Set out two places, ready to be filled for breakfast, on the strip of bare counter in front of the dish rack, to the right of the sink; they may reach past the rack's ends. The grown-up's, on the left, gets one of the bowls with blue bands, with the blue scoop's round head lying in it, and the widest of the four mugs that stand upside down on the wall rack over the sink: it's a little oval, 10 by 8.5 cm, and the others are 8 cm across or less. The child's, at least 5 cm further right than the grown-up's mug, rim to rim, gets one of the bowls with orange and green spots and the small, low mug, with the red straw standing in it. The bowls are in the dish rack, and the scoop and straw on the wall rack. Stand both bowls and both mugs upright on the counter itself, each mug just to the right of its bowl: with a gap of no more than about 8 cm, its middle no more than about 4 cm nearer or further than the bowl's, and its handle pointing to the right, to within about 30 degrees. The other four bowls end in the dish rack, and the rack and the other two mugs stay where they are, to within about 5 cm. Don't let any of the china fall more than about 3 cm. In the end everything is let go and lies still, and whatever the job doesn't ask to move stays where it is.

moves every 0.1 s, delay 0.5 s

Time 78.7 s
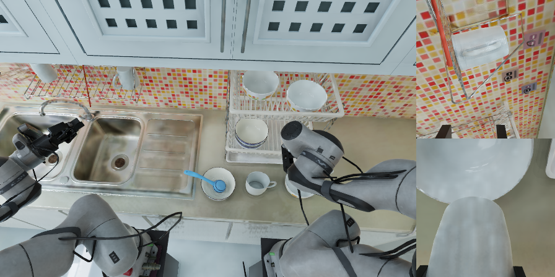C558 R610731354555583501506495600064e605611257 L369696392574490567510404474037e362636256

R530526493497501497490 L492502512489492501500e519478511
R522518495498502498490 L494503508492494501500e515483509
R519516495498502498490 L494502506493495501500
R517514495 L494501506494495501500
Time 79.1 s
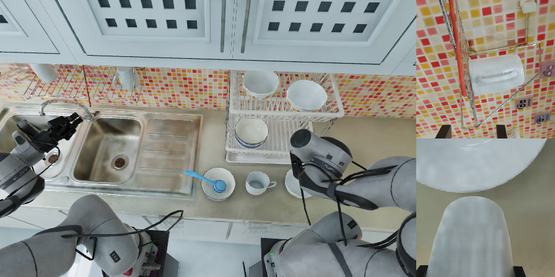C558 R622740353557582503502496600064e600608263 L366696398566496575511402486037e365631258

R516514494 L495500506494495501500
R515513494499502499490 L495500505494496501500
R513512494 L496500504495496501500
R512511494 L496501504495496501500
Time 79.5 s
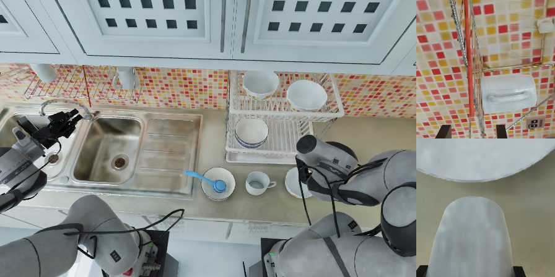C558 R629746353559581502499498600064e596606270 L364696402561503580511401495037e368627260

R512511494 L496501504495496501500
R512511494 L496500504495496501500
R510509494500503499490 L497500503496497501500
R507507494499503499490 L497500502496498502500
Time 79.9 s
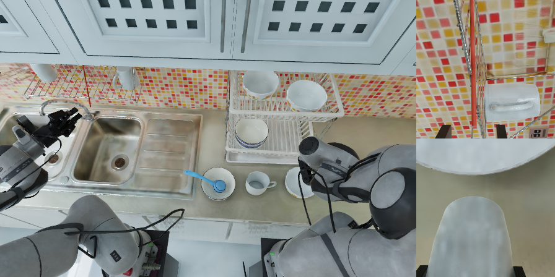C558 R633748353559580502498499600064e594605276 L363696404558505581510401499037e369626261

R505505494499503499490 L497500501497498502500
R503505495500503500490 L497500500497498502500
R502504495500503500490 L497500500497498502500
R501504495500503500490 L498500500497498501500
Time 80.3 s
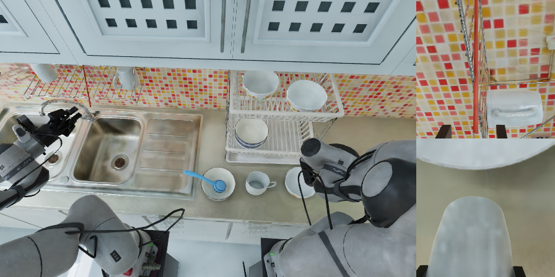C558 R635750353560580502498499600064e591604280 L362697405556506583510400501037e370625261

R502504495
R501503496
R501502497
R500501498
